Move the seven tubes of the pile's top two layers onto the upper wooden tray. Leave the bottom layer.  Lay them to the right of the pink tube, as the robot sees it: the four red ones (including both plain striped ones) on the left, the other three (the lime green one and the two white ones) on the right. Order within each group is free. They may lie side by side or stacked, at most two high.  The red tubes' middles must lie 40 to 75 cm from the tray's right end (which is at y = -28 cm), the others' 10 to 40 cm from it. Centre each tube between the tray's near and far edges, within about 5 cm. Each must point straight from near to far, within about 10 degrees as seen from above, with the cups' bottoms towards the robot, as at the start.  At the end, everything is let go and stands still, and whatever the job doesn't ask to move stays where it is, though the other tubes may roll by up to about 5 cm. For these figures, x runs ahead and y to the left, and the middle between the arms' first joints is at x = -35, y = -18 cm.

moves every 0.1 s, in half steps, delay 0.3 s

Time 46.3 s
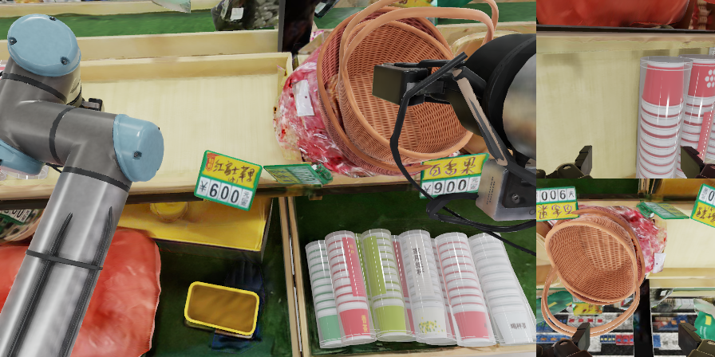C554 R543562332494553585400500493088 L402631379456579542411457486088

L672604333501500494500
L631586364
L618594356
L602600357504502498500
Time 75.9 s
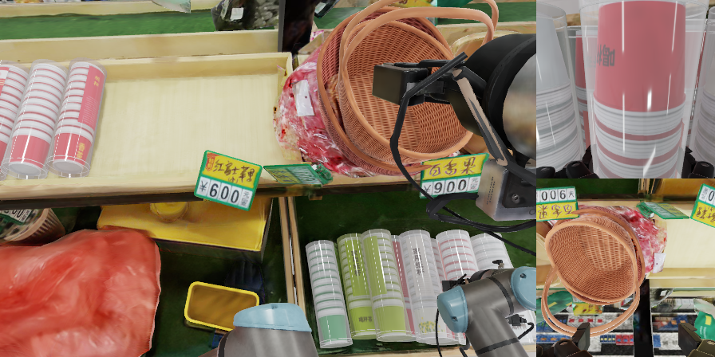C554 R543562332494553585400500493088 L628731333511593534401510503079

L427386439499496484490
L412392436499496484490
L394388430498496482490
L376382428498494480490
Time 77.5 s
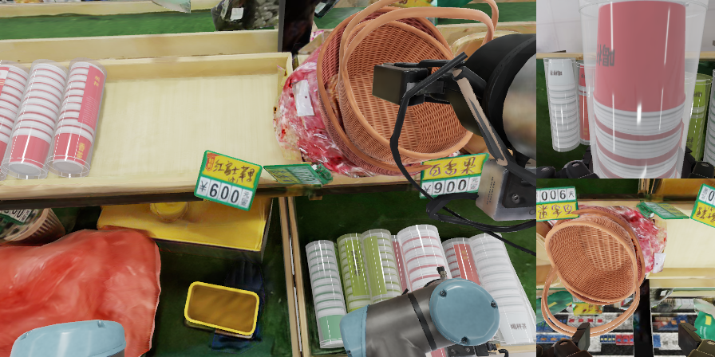C554 R543562332494553585400500493088 L583682309531589534406533498078

L368418496501498492490
L354410496501498492490
L343402501501498492490
L375424502501498494490
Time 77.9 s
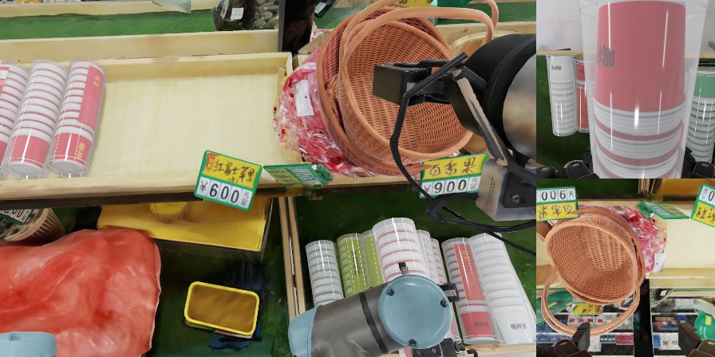C554 R543562332494553585400500493088 L565670307534587535407537497078

L373422504
L367418508501498494490
L354410511
L342402513
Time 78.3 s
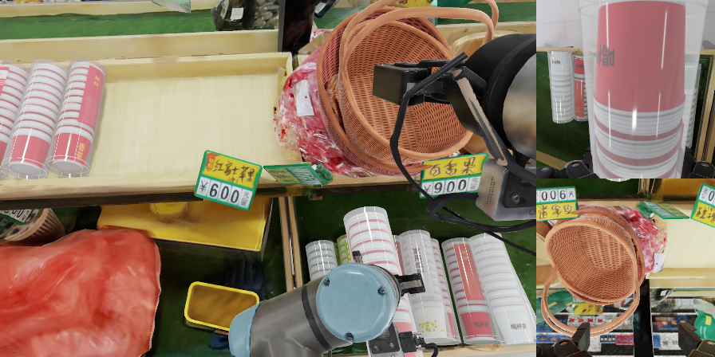C554 R543562332494553585400500493088 L550660307536586535408540496078

L376424511
L372420512500500496490
L370416516
L356408519
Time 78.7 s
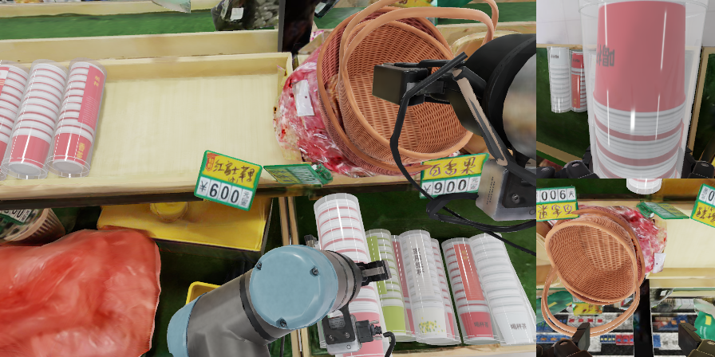C554 R543562332494553585400500493088 L532649309538586535409542495078

L345400524500500496490
L378420519
L374418520
L369416522502498498490
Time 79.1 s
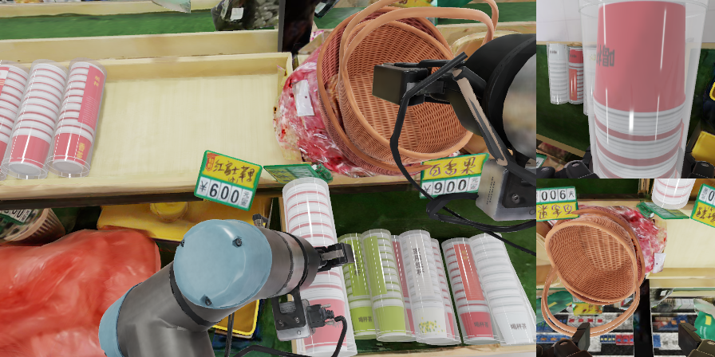C554 R543562332494553585400500493088 L519641310539585535410543496078

L357408527
L355406529
L357406529
L392430520
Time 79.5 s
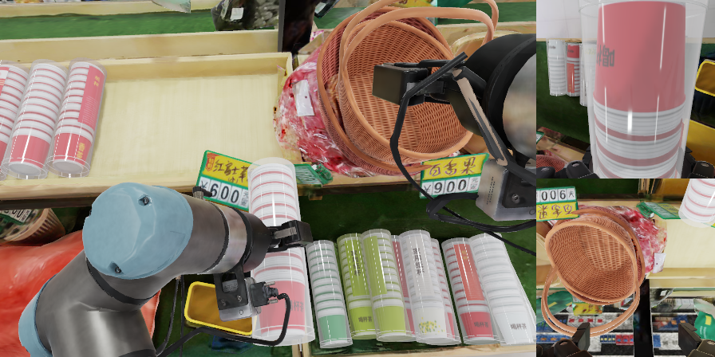C554 R543562332494553585400500493088 L501629314539585535410544495078

L426452513
L457474506
L478486502
L488494501
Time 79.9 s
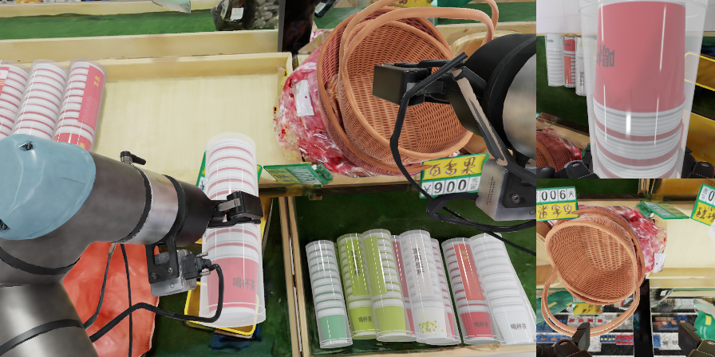C554 R543562332494553585400500493088 L487620317539585536410544495078

L494496499
L496498500
L496498500
hold
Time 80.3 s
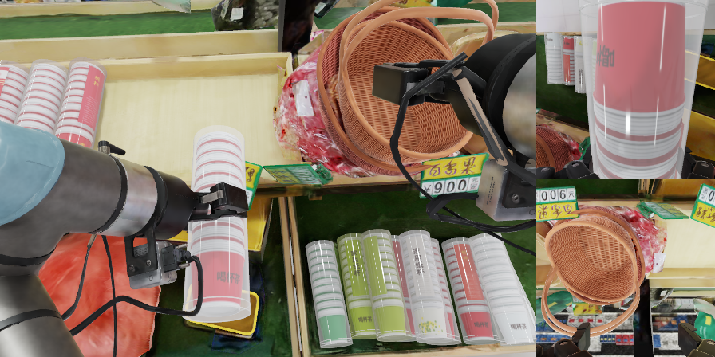C554 R543562332494553585400500493088 L484618317539585536410544495078

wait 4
L495500514
L487500553506500505490
L471502612511498513490
L445510684516496522490
L404522750517494532490
L412522713514496527490
L368538749513496533490
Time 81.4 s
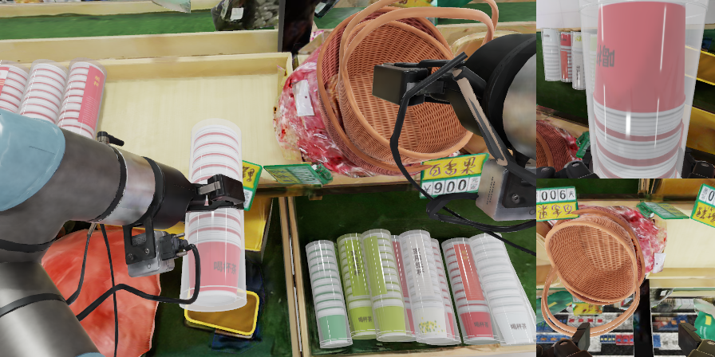C554 R543562332494553585400500493088 L481618325537585538409541496078

L394532685510496525490
L345550721509496531490
L376540667506496523490
L323560698505496529490
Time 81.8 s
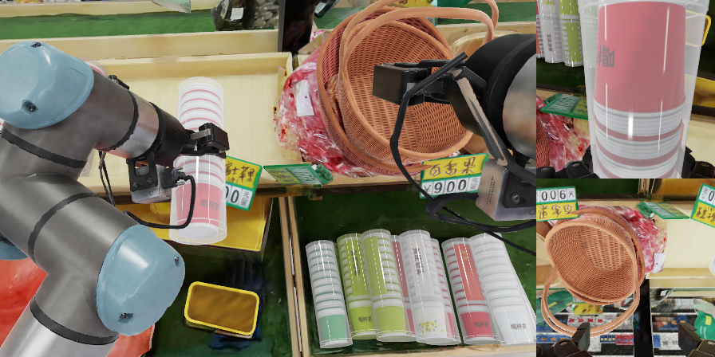C554 R543562332494553585400500493088 L471620350526586544405531496078

L358550649504498522490
L309568671504498526490
L352554627502498520490
L316568638500498522490
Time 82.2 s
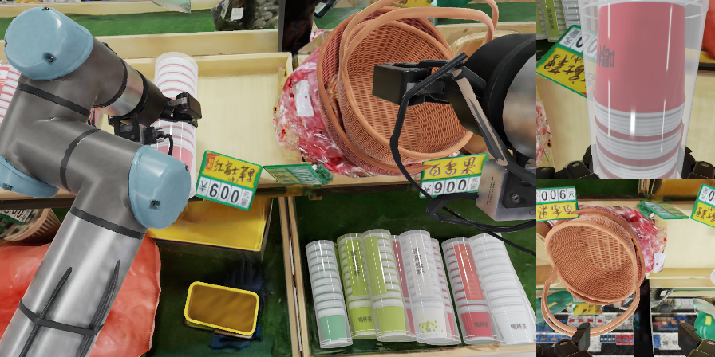C554 R543562332494553585400500493088 L452626376515587547402519495078

L309572627498498522490
L329564607498498520490
L372548576499498514490
L419532547499498510490
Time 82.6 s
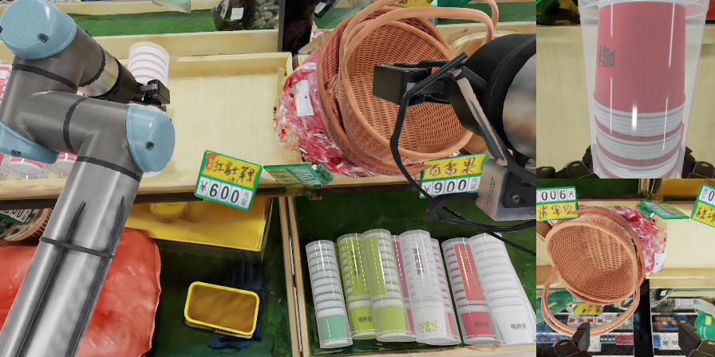C554 R543562332494553585400500493088 L432634393506588548401510495078

L458518524
L481510512
L491504507
L496502504
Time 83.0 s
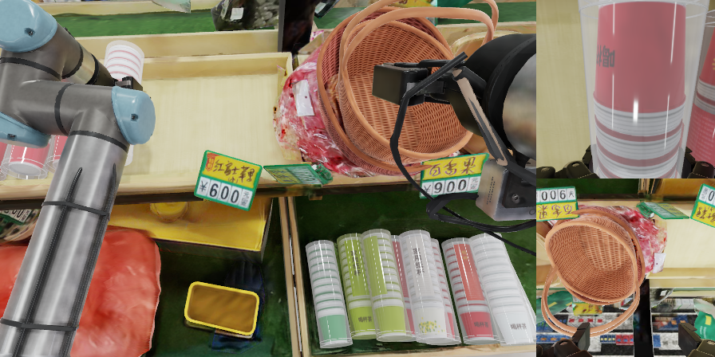C554 R543562332494553585400500493088 L417639401501588547400504494078

hold
hold
hold
hold
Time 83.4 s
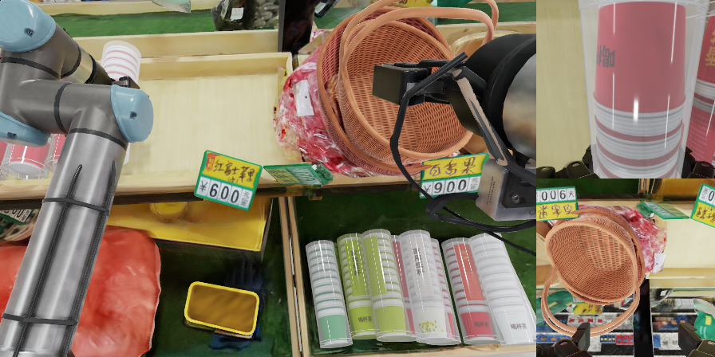C554 R543562332494553585400500493088 L416640402500588547400503494078

L496512504499498514490
L492522503499496530490
L490530503498492544490
L488538503497492554490
L486536501497490558490
L484536501496490560490
L486534501497490558490
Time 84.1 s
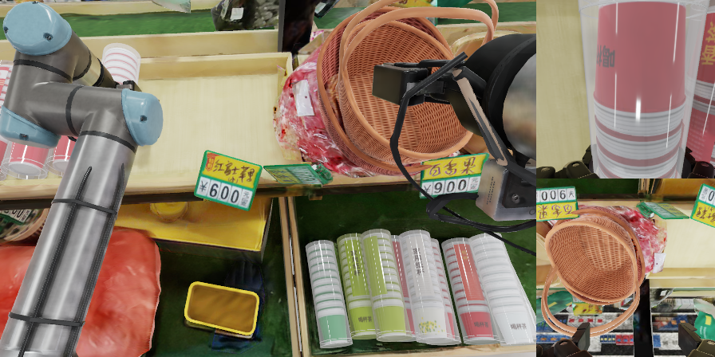C554 R543562332494553585400500493088 L414643403488588546401490492078

L486532501497490556490
L488526499498492548490
L490522499496494540490
L494518499497496528490
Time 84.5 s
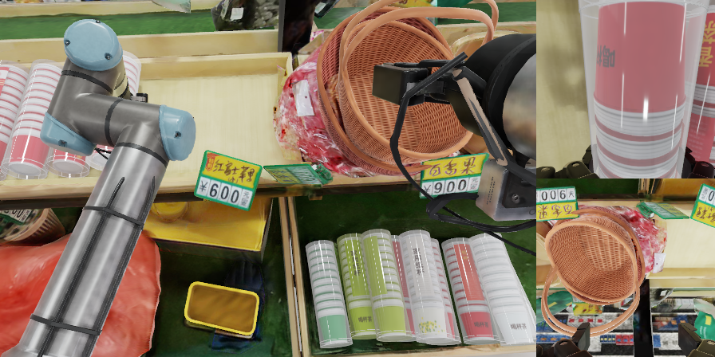C554 R543562332494553585400500493088 L412647403464583544407466488078

L498512500499498516490
L500508500499498510514
L502506500500498504510
L502504500500500502510
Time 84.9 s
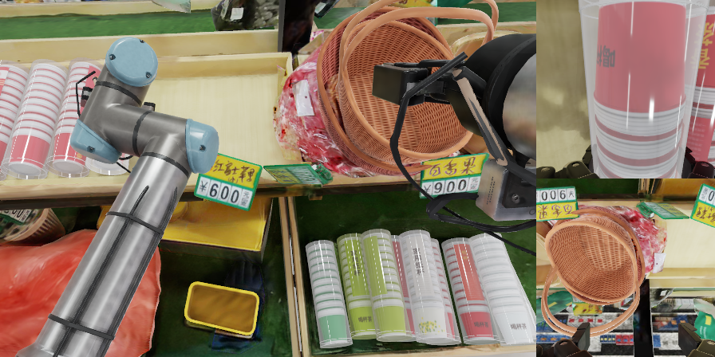C554 R543562332494553585400500493088 L411649403452577542413453486078

L502504500500500502510
L502504498498500500508
L504504498
L504504498
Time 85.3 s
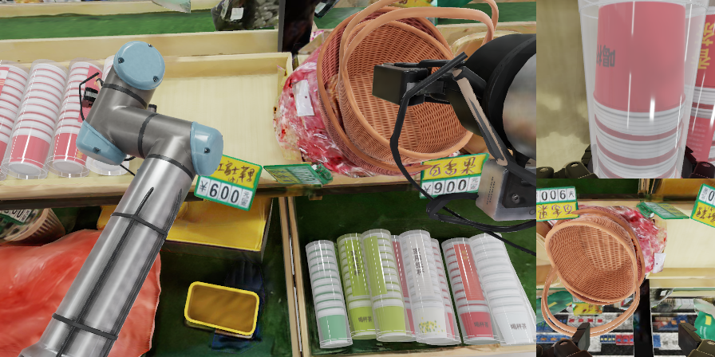C554 R543562332494553585400500493088 L410650403450576542414451485088

L504502498
hold
hold
hold
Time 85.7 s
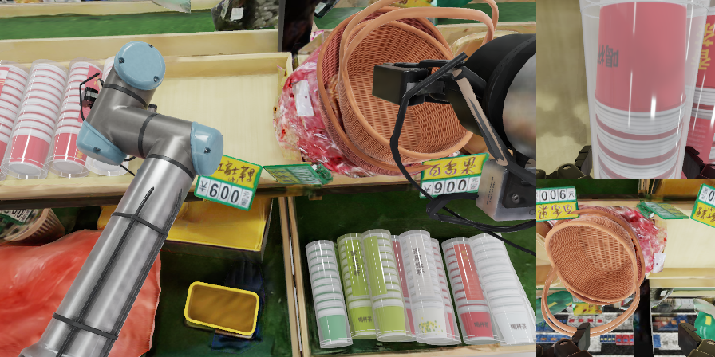C554 R543562332494553585400500493088 L410650403450576541414451485088

hold
L514482497
L527460494
L546428484500502496500
L563404474501502494500
L577388445502504478500
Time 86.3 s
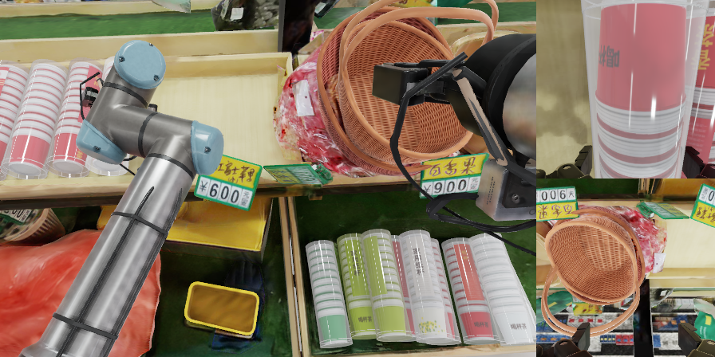C554 R543562332494553585400500493088 L411649403450576541414451486088

L588380420503506466500
L592378396504508452500
L572406412504508460500
L571410404504508454500
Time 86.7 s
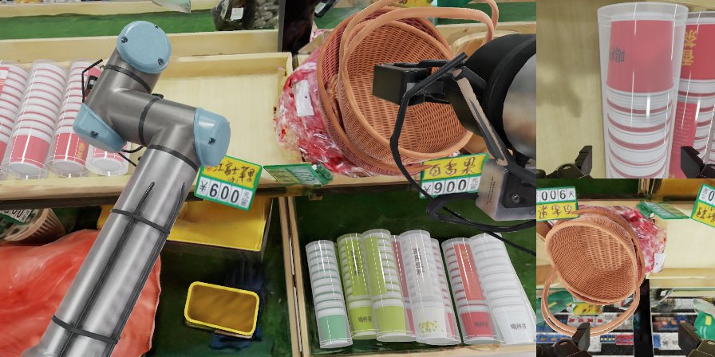C554 R543562332494553585400500493088 L419638399454578542412455487088

L567418404504508454500
L570418400505508450500
L554436421504506462500
L537456445503506472500
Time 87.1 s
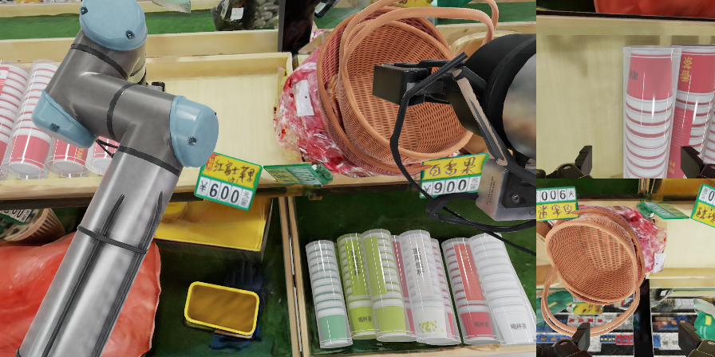C554 R543562332494553585400500493088 L429626387471585544404473489088

L521474468501504484500
L510486483501502492500
L503492490
L499494494
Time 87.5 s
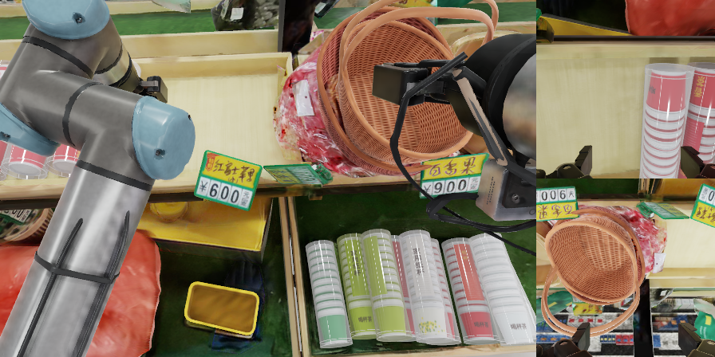C554 R543562332494553585400500493088 L435619379485588546401488491088

L498494496
L496496498
L498496498
hold
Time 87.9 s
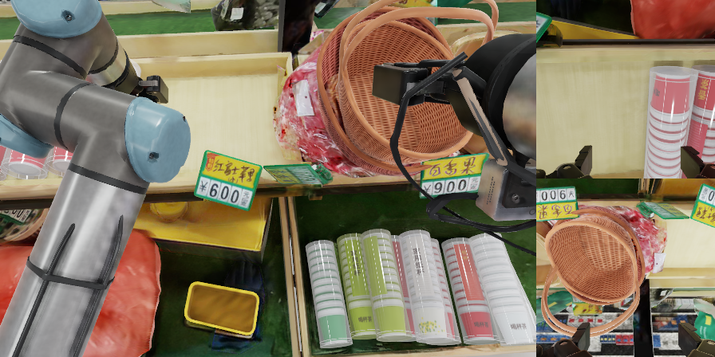C554 R543562332494553585400500493088 L436619378487588546401489492088

hold
L508500497
L535506491504502496500
L578514479509502493500
L628526464515504489500
L674540444520506484500
L708554419522508478500
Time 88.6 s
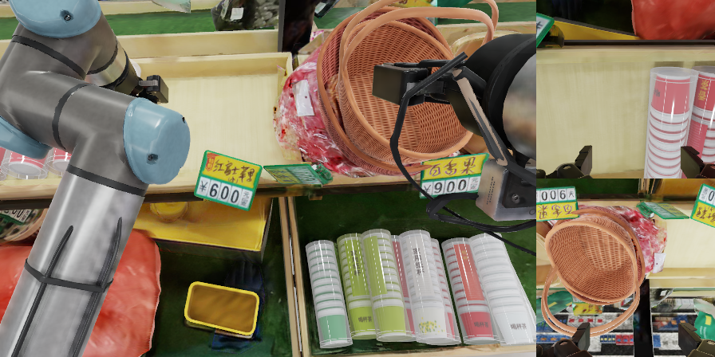C554 R543562332494553585400500493088 L438619377488588547401490492088

L733568393523510472500
L683558411518508476500
L685568391517510471500
L680578374517510469500
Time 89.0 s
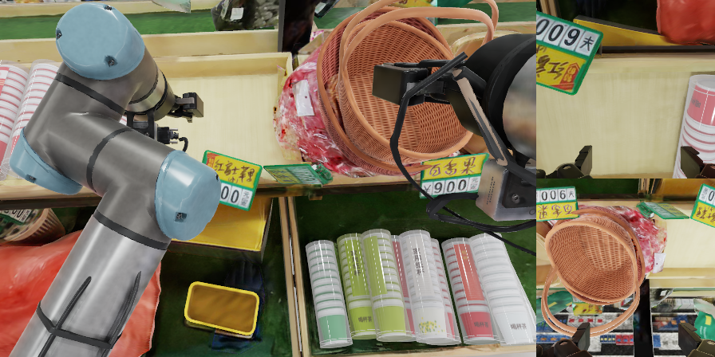C554 R543562332494553585400500493088 L459623370495584554400498494088

L686590353515512463500
L644574379513510471500
L635580370511510469500
L619582370507510469500
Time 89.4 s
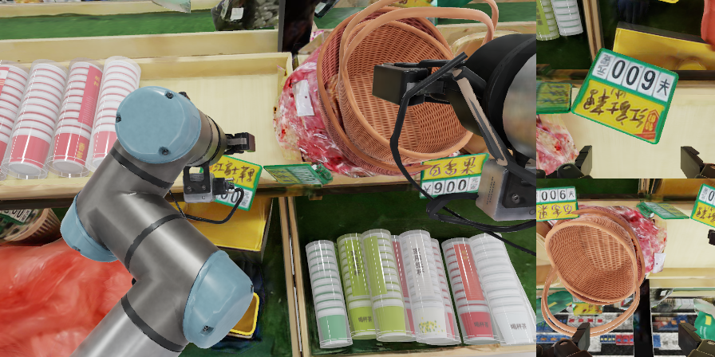C554 R543562332494553585400500493088 L480630358506580559400509498088

L608584372507510469500
L591578382505510470500
L567562408502508476500
L542542438501506484500
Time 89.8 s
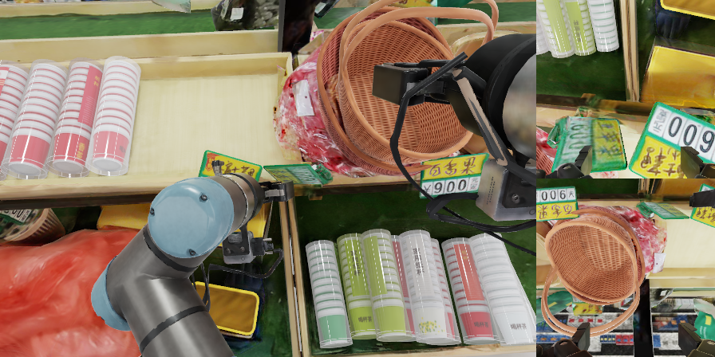C554 R543562332494553585400500493088 L499641340520575563403524503088

L523526464501502492500
L512514481
L507508491
L502504496
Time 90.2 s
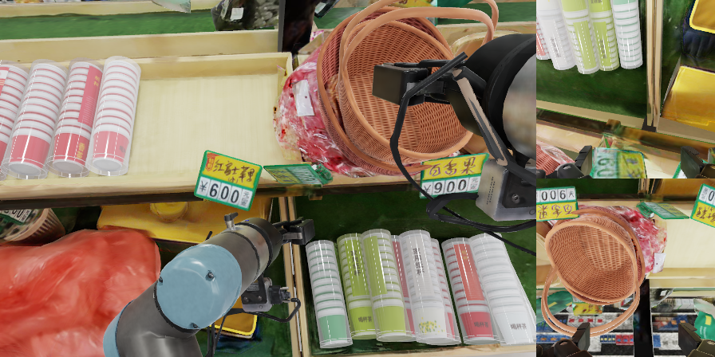C554 R543562332494553585400500493088 L506647331529572563406532506088

hold
hold
hold
L508502501
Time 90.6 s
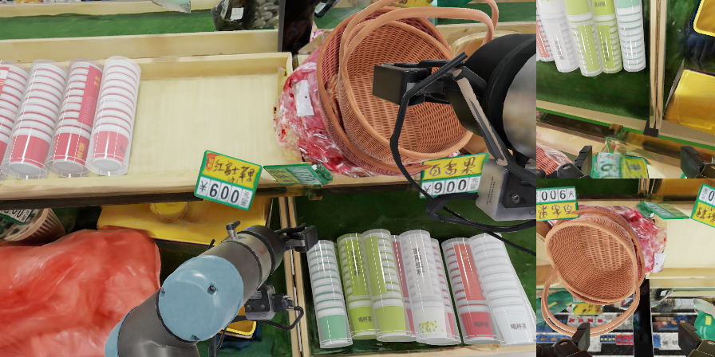C554 R543562332494553585400500493088 L507648329530572563406533506088

L528498507498502500500
L561492514
L604486524494502499500
L650484532492502499500
L693488538490504499500
L733500544486504499500
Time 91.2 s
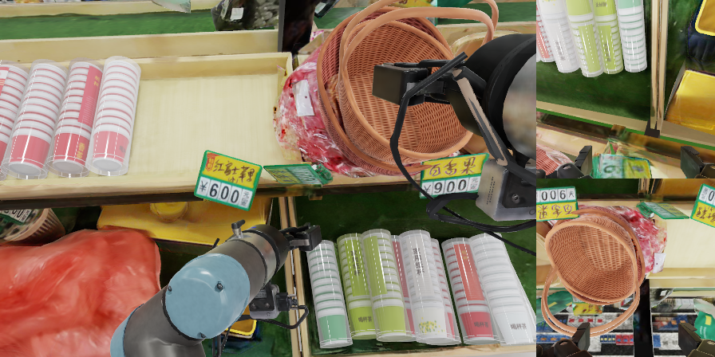C554 R543562332494553585400500493088 L510648329530572562406533506088

L771516545486504501500
L718520534488504501500
L740540534488502501500
L760564530486502501500
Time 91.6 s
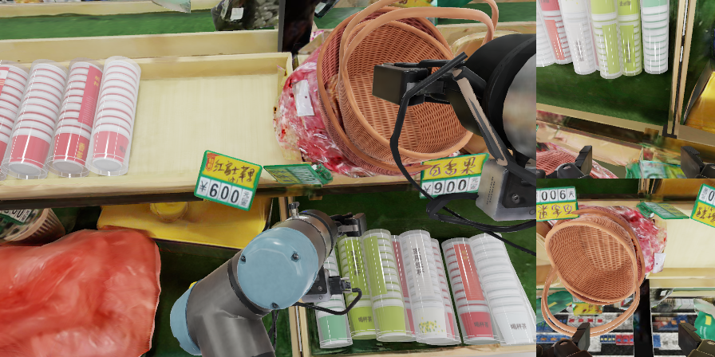C554 R543562332494553585400500493088 L535647335531575558406534506088

L711558524488502501500
L741584520488502501500
L760614514486504501500
L710598510488502501500
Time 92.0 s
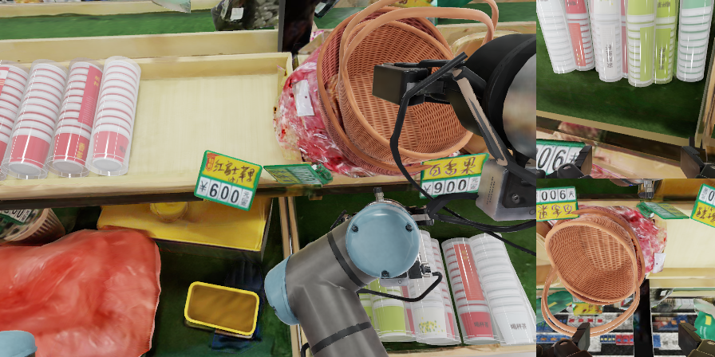C554 R543562332494553585400500493088 L564652339531578554406534505088

L733628504488502503500
L741658496486502503500
L693632496490502503500
L704660489488502503500
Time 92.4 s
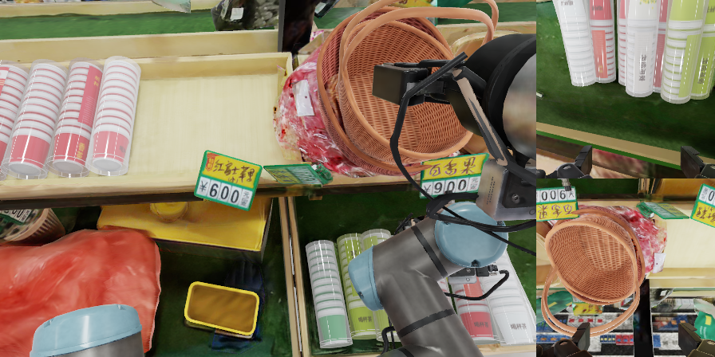C554 R543562332494553585400500493088 L592663341531581550406533505088

L703682481488502503500
L658648483490502501500
L659668477490502503500
L651676472490502503500
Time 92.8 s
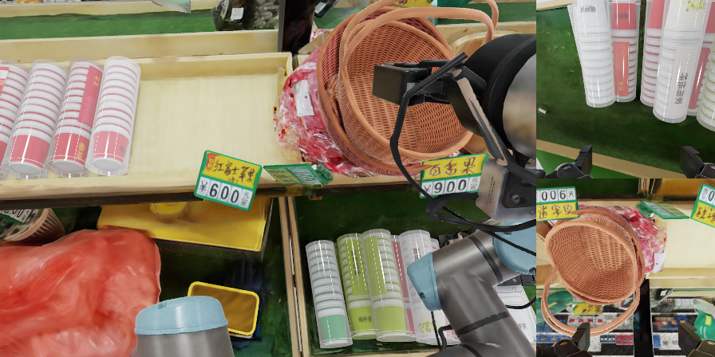C554 R543562332494553585400500493088 L614678340531584546406533504088

L646684467490500503500
L632680464490500503500
L607658468492500503500
L577622473494500501500
